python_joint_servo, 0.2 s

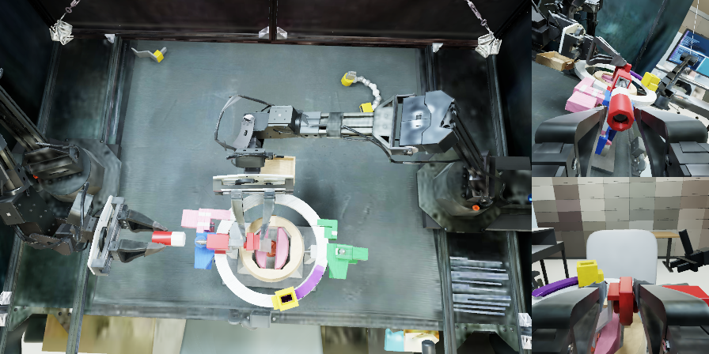R joints -8 35 -14 89 100 -111, -157 20 259, -100 -5 5, -5 100 -2, 24. L joints -72 -18 64 104 77 -161, -165 193 235, -1 -100 0, -92 1 39, 27. Camera -254 -10 1008, 27 1 -96, 4 -100 0
right.servo_j([-0.140, 0.614, -0.239, 1.561, 1.750, -1.940])
right.gripper.move(0.024)
left.servo_j([-1.255, -0.310, 1.118, 1.806, 1.343, -2.810])
left.gripper.move(0.027)

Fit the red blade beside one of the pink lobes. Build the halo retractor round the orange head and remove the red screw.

right.servo_j([-0.134, 0.617, -0.241, 1.550, 1.746, -1.929])
right.gripper.move(0.000)
left.servo_j([-1.210, -0.309, 1.097, 1.832, 1.302, -2.812])
left.gripper.move(0.000)
